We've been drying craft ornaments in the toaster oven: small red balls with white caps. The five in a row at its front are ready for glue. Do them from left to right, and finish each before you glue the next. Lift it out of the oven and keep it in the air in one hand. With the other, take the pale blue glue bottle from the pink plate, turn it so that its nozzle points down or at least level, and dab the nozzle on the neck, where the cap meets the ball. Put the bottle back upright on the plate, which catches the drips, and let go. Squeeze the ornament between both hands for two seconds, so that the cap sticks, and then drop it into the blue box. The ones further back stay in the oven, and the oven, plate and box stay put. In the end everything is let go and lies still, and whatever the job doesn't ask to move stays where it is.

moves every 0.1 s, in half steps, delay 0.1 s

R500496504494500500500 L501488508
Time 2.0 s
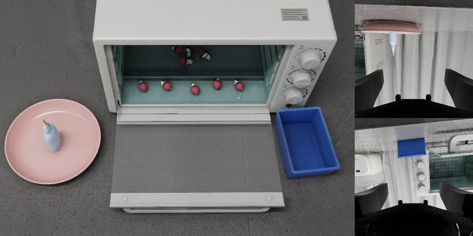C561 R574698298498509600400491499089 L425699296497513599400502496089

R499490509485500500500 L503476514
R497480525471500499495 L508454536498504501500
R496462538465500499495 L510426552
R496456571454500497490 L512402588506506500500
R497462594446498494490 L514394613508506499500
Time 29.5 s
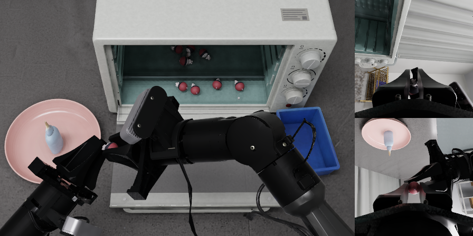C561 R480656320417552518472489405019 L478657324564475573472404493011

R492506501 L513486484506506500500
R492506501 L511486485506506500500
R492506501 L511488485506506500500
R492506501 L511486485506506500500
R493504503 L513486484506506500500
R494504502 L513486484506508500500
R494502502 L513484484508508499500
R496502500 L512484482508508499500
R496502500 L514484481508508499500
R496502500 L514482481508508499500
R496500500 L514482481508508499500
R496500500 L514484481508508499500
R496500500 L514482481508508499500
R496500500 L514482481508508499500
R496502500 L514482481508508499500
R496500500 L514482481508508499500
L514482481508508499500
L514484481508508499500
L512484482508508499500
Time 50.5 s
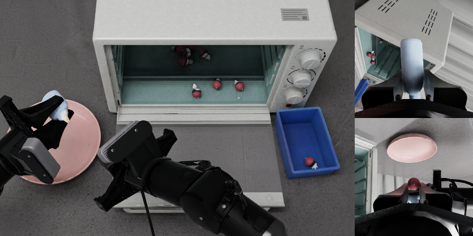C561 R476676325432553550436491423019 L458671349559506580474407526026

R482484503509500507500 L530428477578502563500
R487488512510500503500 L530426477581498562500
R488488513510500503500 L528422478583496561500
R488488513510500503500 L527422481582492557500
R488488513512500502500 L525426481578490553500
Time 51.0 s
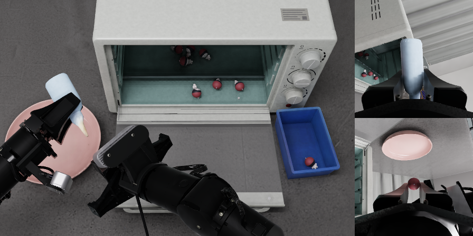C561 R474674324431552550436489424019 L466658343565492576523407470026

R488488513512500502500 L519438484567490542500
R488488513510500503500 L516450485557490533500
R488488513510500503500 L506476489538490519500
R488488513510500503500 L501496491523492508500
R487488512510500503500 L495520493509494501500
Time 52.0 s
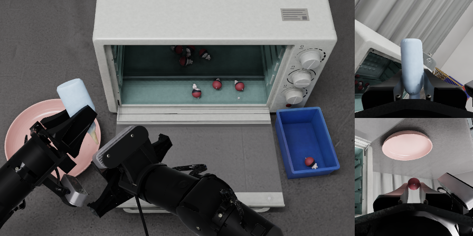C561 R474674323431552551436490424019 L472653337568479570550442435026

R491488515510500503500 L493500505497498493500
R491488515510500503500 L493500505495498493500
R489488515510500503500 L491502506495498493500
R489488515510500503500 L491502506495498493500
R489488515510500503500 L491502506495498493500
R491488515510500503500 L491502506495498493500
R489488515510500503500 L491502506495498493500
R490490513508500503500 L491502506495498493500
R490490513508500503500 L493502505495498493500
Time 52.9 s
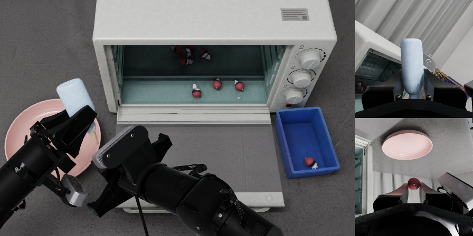C561 R474674324431552551436490423019 L472653337568479570549442435026

R490490513508500503500 L495502504498498494500
R490492513508500503500 L495500504
R490492513508500503500 L497500503
R492492512507500501500 L497502503
R491494510507500501500 L497502503
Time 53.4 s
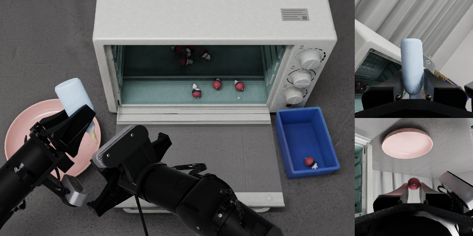C561 R474674324431551551436490423019 L471653337567478571548440436026

R491494510507500501500 L497502503
R491494510507500501500 L499502503
R491494510507500501500 L497502503
R491494510507500501500 L497502503
R491494510507500501500 L497504503
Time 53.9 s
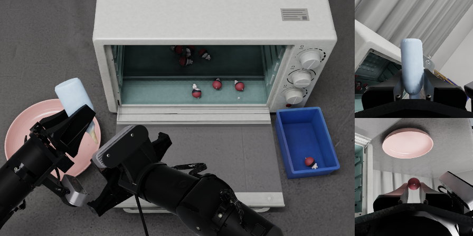C561 R474674324431551552436491423019 L471653337567478571548440436026

R491494510507500501500 L499502503
R490494508505500502500 L499502503
R490494508505500502500 L497502503
R490494508507498501500 L498502505
R490494508507498501500 L498502505
R490494508505500502500 L497502503
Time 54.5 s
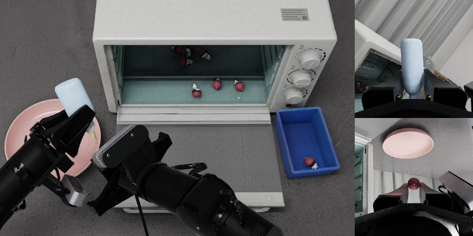C561 R474674324431551552436491423019 L471653337567478571548440436026

R491494510505500502500 L497502503
R491494510 L498516501
R490494508505500502500 L499528498
R491494510 L500540496
R491494510 L501546497
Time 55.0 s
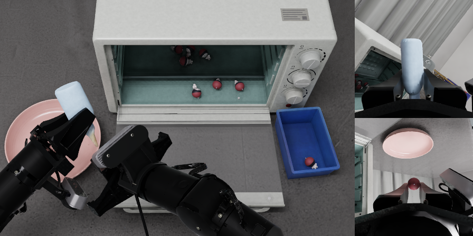C561 R474674324431551552436491423019 L471655336567477571548440436026

R490494508505500502500 L502542499
R490494508505500502500 L504536498
R490494508505500502500 L504528498
R490494508505500502500 L506522500
R491494510507500501500 L504514500
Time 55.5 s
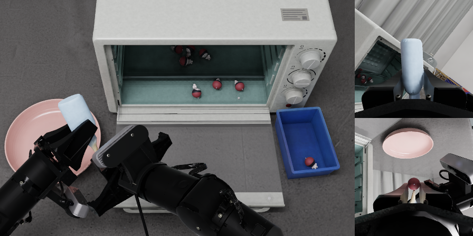C561 R474674324431551552436491424019 L471662335566478572548440437026

R491494510507500501500 L504510500
R490494508507498501500 L504510500
R490494508507498501500 L504510500
R491494510505500502500 L505510502
R491494510505500502500 L505510502
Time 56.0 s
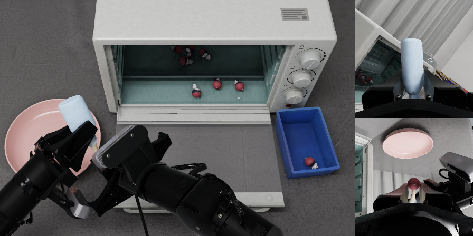C561 R474674324431551552436491423019 L471662335566477572548440436026

R491494510 L505510502
R491494510505500502500 L505510502
R491494510 L505510502
R491494510 L504508500
R491494510505500502500 L504508500
R491492510506500504500 L502506499
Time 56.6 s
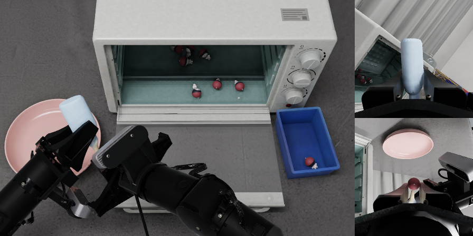C561 R474674324431551551436491423019 L471662335566477571548440436026

R491492510506500504500 L502506499
R491490510506500504500 L502504499
R491490510506500504500 L502504499
R491490510506500504500 L502504499
R491492510506500504500 L502504499
R491490510506500504500 L502504499
R492490507505500502500 L502504499
R494490507505500502500 L502504499
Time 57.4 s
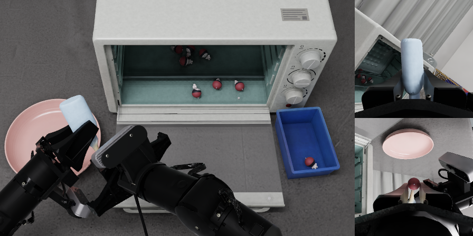C561 R473674324431551551436491423019 L471662335566477571548440436026

R494490507 L502504499
R494490507
R494490507
R494488507
R494488507505500502500
R494488507505500502500
R494488507505500502500
R494488507506500504500
R494488507506500504500
R494488507
R494488507 L500482504
R493488505 L497466510
R495488504 L496446517
R498492501 L492432518
L484444519489500489500
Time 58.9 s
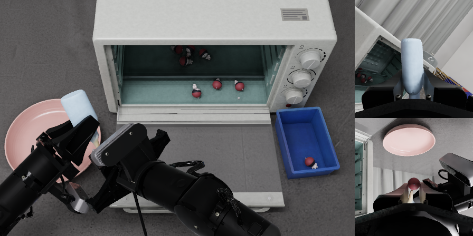C561 R473673326430547554436492424019 L472660338567480571548439437026

R500504494 L475460519478502477500
R500506494 L462490524456502460500
R500506496 L455508527439500447500
R500508496 L448524532427498437500
R502508495 L445534535419498429500
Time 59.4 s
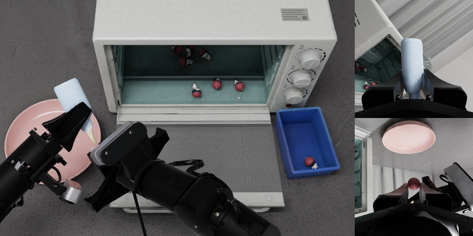C561 R472672326430547554436492423019 L469659341566485574530415456026

R508502493497496493500 L443542536415496424500
R513496490497492488500 L443550536414494423500
R526486485499482481500 L442552537414490421500
R538478482499476477500 L442552537416486420500
R548466474503462475500 L440552538416482420500
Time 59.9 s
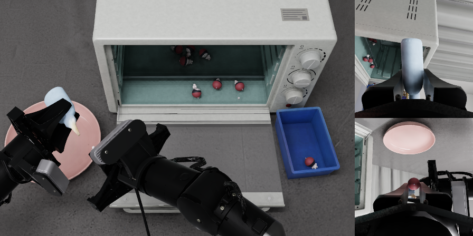C561 R474670326430550551440497420019 L460671346560500580481403515026

R552458464505450476500 L440548538417480419500
R548460459507444480500 L440544538420476420500
R542464455505442487500 L439542536423474421500
R529478456503450492500 L439546536426470424500
R519486458498458496500 L439552536429468425500
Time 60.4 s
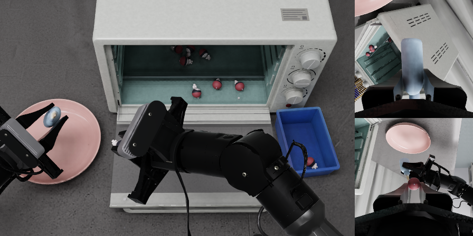C561 R485659324423554532469512406019 L450685352554520581429458557026

R506498461493472499500 L447560530444470441500
R499504466489482500500 L456566524458474456500
R496510469487486499500 L468566517480482478500
R497512471487488499500 L476564510494488490500
R496512469485490500500 L481544508503492497500
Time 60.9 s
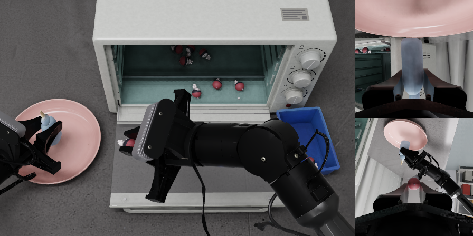C561 R486657323421554528477516404019 L446701355551531580416499554026

R494514470485490500500 L483526507507494501500
R495514472485490500500 L486510508510496503500
R494514470485490500500 L488502507510496503500
R494514470485490500500 L488490507510496503500
R494514470485490500500 L487482505510498503500
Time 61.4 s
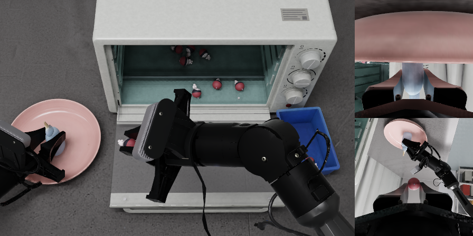C561 R486657323421554528477516404019 L445710355550532580415501553026

R494514470485490500500 L489480505509498501540
R494514470485490500500 L489480505509498501540
R496512476487492499500 L491480504508498503526
R498510484489494500500 L489482505508498503507
R499508492493496499500 L489482505508496503500
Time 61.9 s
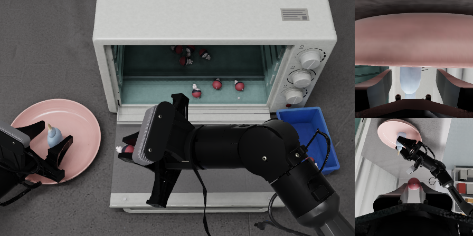C561 R486657320420555524480512403019 L445710355551531580415502553064

R500508496 L489482505508496503500
R500508496 L489482505508498503500
R499506498 L480472493505496502500
R499506498 L475464482505498502500
R499506498 L463446463505498502500
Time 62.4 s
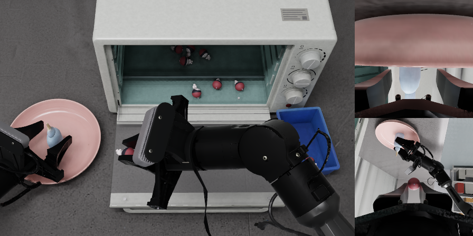C561 R486658319420555522481511403019 L444709354550531581415502552065

R499506498 L455434449506498504500
R499506498 L472426442516500513500
R499506498 L492428443525506520500
R499506498 L520426442542512535500
R499506498 L539422441556516546500
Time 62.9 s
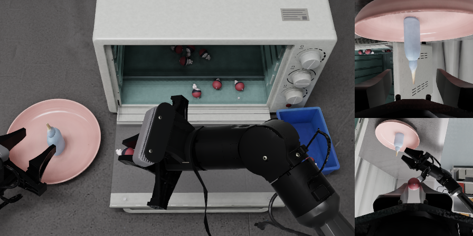C561 R486658319420555522481511403019 L440699344550528582416494554065

R499506498 L551418440568516555500
R498504501 L556414442573516557500
L559414444576514555495
L558414446578514554495
L560416445581512551490
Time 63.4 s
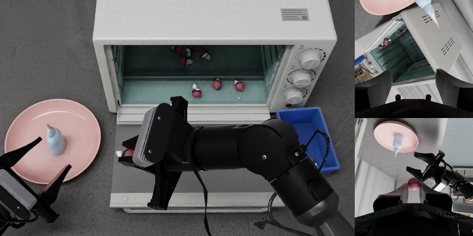C561 R486658319420556521481510402019 L455683330558509581441436549061

L560416445582512547490
L560416445580510543490
L558416446579508539490
L550426454569504532490
L543434463562502524490
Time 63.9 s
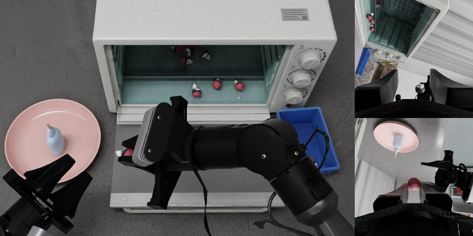C561 R486658319420556521481510402019 L470668317570487570472404510042

L536448488542498513492
L532458509528496506495
L528464527515494500500
L526476543506492500500
L514486540500492500500
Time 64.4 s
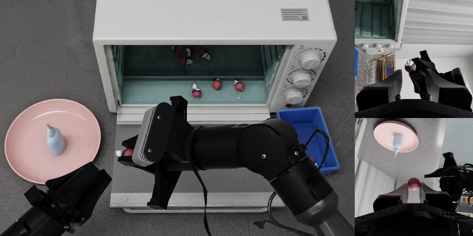C561 R486658319420556521481510402019 L478661314574477564479403490034

L501492530497492499500
L495494519499494498500
L493494516
L493494516
L493492514
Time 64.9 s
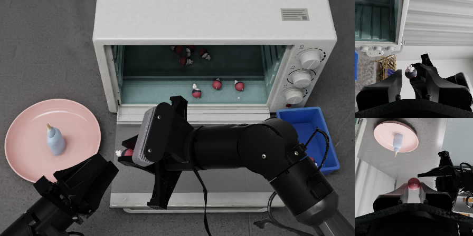C561 R486658319420556521481510402019 L480660317573478565479403490034

L493492514
L493492514
L494492511
L494490511
L492490512
L492490512
L494490511
L494490511
L492490512
L492490512
L494490511
L494490511
L494490511
L492490512
L494490511
L494490511
L494490511
L492490512
L494490511
L494490511
L495492509
L495492509
L495492509
L495492509
L495492509
L495494509
L495494509
L495492509
L495492509
L495492509
L495494509
L495492509
L495494509
L496494506
L496496506
L496496506
L496496506
L496496506
L496496506
L496496506
L498496505
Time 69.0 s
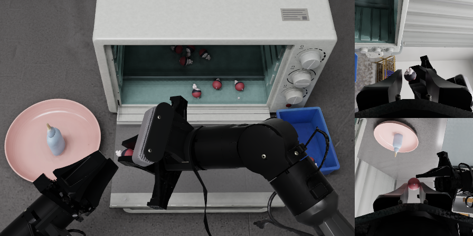C561 R486658319420556521481510402019 L480660318572477565479403489034

L499496503
hold
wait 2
L506498509
L512496514
L516496517
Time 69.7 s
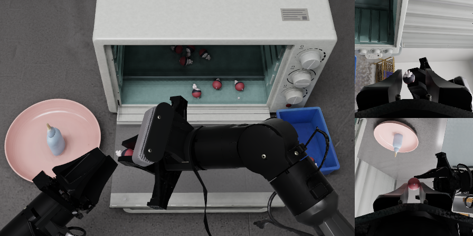C561 R486658319420556521481510402019 L480659319571477566478403489034

L517494515
L515496511
L515498509
L510500504501500502495
L505500502501502502495
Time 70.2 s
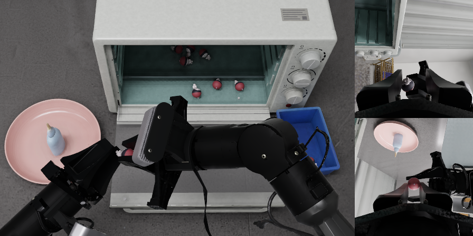C561 R486658319420556521481510402019 L483658323571476566478403489032

L504500498501502502490
L503498497501502502490
L502496495503502501490
R502504499 L502494495503502501490
R502504499 L503494492502502499491
